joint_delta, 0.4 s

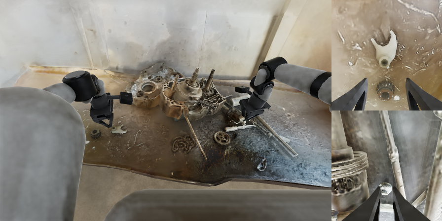R joints -52 34 -51 -61 52 70 -16, 535 -285 21, 2 6 -100, 30 -95 -6, 15. L joints -23 67 -29 -125 -18 48 -78, 470 276 78, 2 -7 -100, -97 -24 0, 48. Torso joints 708. Base. Camera 62 58 550, 70 0 -72, 1 -100 0

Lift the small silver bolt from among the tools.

R504495500506495502499502 L500500500500500500500501 B500500500
